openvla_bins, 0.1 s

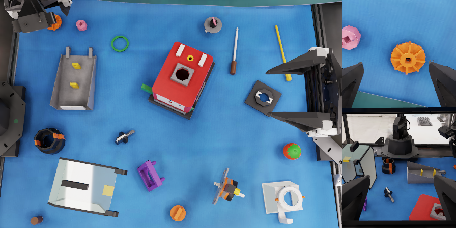R 179 -37 521, -100 -2 0, 2 -98 20, 68. L -318 -261 800, 3 22 98, -96 26 -3, 68. Camera 790, 1 -22 -97

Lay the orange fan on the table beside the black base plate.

128 128 128 128 128 128 255 126 127 129 128 127 130 255
